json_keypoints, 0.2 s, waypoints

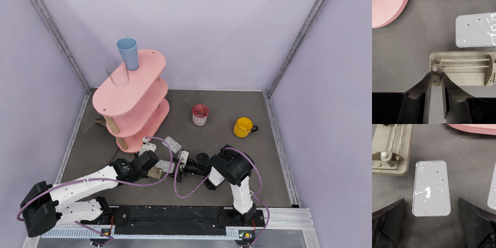R 229 20 18, 23 95 -20, 97 -24 -2, 78. L 198 147 80, 58 -4 -81, -28 -95 -15, 13. Camera -108 -36 973, 53 -1 -85, 1 -100 2
{"right": {"points": [201.3, -94.6, 42.2, 181.1, 31.3, 19.3, 276.0, 8.4, 17.7]}, "left": {"points": [128.1, 151.9, 177.7, 193.5, 131.3, 77.8, 202.5, 162.4, 82.6]}}

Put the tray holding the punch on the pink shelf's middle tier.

{"right": {"points": [201.5, -92.1, 40.3, 181.5, 34.1, 18.8, 276.3, 11.2, 17.6]}, "left": {"points": [128.7, 151.4, 179.3, 196.2, 136.2, 80.7, 201.7, 155.2, 83.6]}}
